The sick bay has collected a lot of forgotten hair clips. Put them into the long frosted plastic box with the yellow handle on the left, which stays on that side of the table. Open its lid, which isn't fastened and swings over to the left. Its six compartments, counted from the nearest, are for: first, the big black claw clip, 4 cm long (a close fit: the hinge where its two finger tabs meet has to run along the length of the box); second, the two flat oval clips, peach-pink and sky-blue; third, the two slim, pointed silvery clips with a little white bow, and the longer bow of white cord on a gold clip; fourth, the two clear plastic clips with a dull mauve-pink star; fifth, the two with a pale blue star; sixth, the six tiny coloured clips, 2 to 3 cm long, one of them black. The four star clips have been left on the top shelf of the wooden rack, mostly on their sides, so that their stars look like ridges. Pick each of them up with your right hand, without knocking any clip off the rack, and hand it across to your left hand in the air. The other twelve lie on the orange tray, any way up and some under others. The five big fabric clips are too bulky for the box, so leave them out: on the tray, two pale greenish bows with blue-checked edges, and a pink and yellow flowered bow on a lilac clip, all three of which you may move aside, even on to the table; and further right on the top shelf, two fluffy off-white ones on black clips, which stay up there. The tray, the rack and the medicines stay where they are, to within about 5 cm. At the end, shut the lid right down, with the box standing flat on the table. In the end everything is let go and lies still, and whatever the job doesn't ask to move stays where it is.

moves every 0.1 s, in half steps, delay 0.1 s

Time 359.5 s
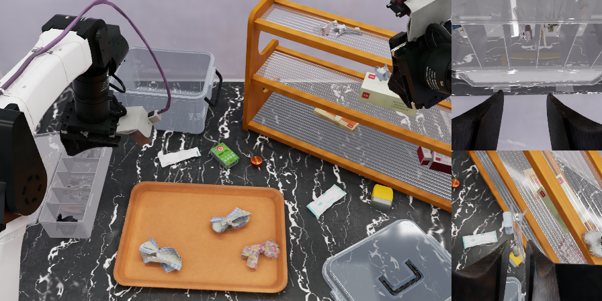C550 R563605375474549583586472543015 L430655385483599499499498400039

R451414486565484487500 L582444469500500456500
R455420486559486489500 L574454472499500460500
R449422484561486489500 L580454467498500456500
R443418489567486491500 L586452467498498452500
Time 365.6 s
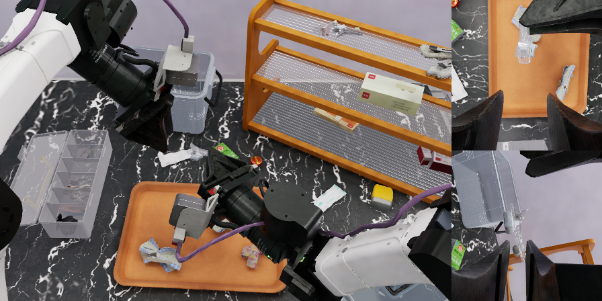C550 R493635364432494573528406518015 L479629365568573493496494400039

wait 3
L510508499
L518518499
L526528498
L532538495
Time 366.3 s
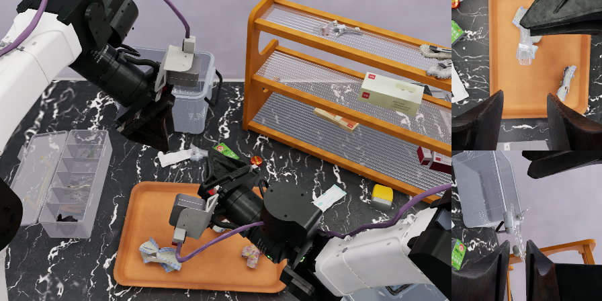C550 R493635364432494573528406518015 L481631365567573492495494400039

L534534495
L532524499
L528512502504494498500
L524504500504494498500
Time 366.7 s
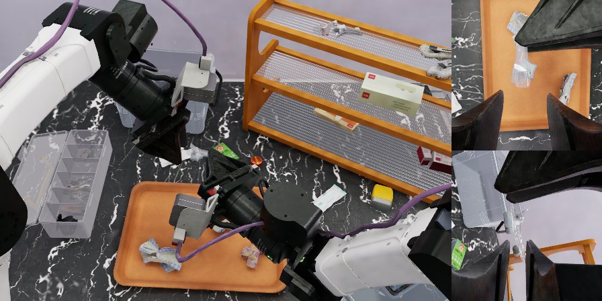C550 R493635364432494573528406518015 L485636365567574490494492401039

L522498500504494498500
L520496498
L520494496
L518496497
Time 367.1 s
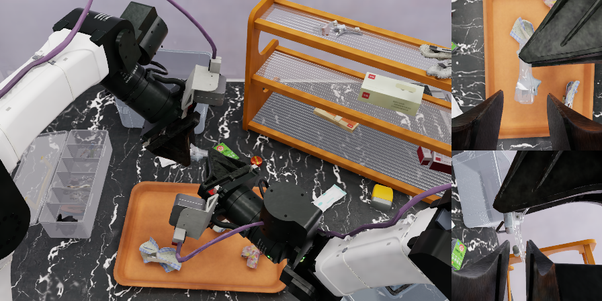C550 R493635364432494573528406518015 L488637365567574491495493400039

L518498495
L514498497
L508498497
L504498498500496500495
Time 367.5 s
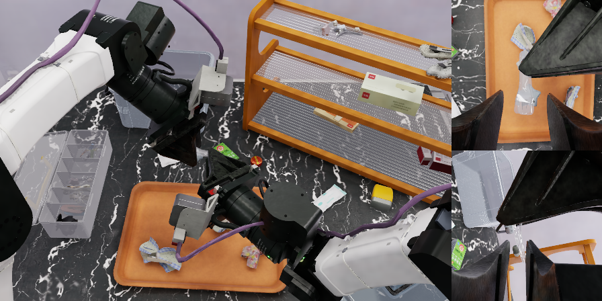C550 R493635364432494573528406518015 L490637365567574492495494400039

L502498498500496500495
L502498498500498500494
L502498496500498500494
L502498498500498498495
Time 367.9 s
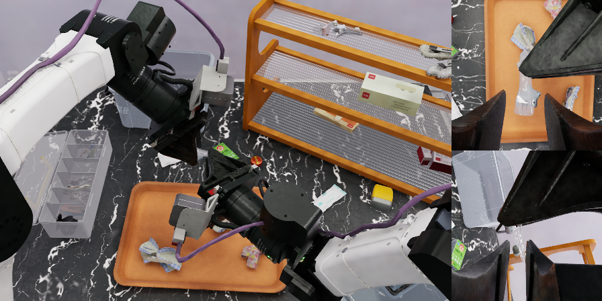C550 R493635364432494573528406518015 L490637365567574492495494400033

L502498498500498498494
L502496498500500498494
L500492498502500498495
L500492498502500498494
